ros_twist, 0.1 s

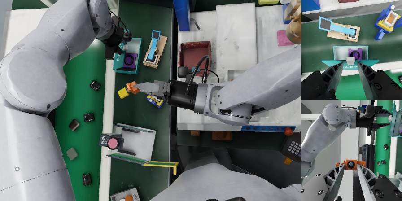R 298 73 237, 49 87 0, 0 0 -100, 28. L 507 121 66, -2 -5 -100, -89 46 0, 33. Camera 136 -40 829, 20 15 -97, -31 -93 -21

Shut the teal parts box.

right_twist: {linear: {x: 0.000, y: 0.000, z: 0.000}, angular: {x: 0.00, y: 0.00, z: 0.00}}
right_gripper: {position: 0.000}
left_twist: {linear: {x: -0.030, y: -0.050, z: -0.121}, angular: {x: 0.00, y: 0.00, z: 0.00}}
left_gripper: {position: 0.034}
